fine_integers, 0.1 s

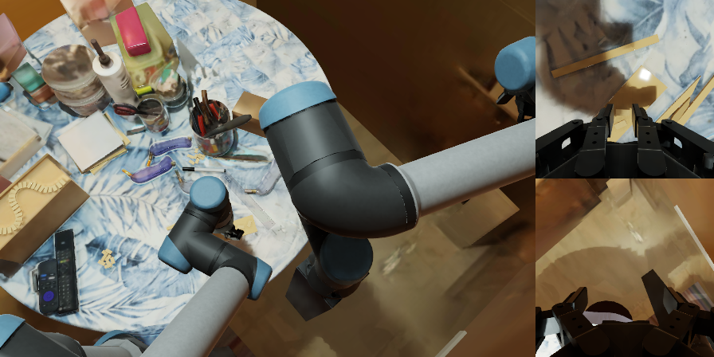R -15 -667 338, 0 0 -100, -79 61 0, 85. L 264 -65 55, -1 1 -100, 94 33 0, 22. Camera -21 18 1106, 29 -24 -93, -64 -77 0
-1456,-66731,33796,13813,-28195,-8,8492,26360,-6461,5463,-18134,-25514,-74,2197

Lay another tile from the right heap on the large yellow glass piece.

-1457,-66733,33782,13802,-28202,-11,8493,26456,-6614,5774,-18164,-25557,-21,2196
